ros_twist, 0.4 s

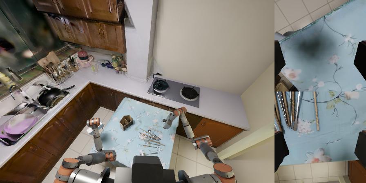R 523 -248 194, 10 17 -98, 91 -41 2, 72. L 448 460 175, 24 1 -97, 65 -75 15, 72. Camera -71 32 1318, 69 3 -72, 3 -100 0

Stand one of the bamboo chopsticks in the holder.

right_twist: {linear: {x: 0.046, y: 0.134, z: -0.037}, angular: {x: 0.02, y: 0.06, z: 0.15}}
right_gripper: {position: 0.072}
left_twist: {linear: {x: 0.000, y: 0.000, z: 0.000}, angular: {x: 0.00, y: 0.00, z: 0.00}}
left_gripper: {position: 0.072}
